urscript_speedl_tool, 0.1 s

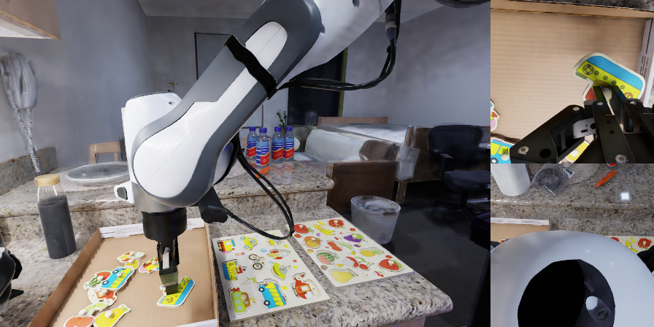R -141 333 383, 0 100 1, 30 1 -96, 12. Camera 413, 0 25 97, 100 0 0

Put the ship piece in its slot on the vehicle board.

speedl(in_tool([0.000, 0.000, 0.000, 0.00, 0.00, 0.00]), a=5)
rq_move(255)
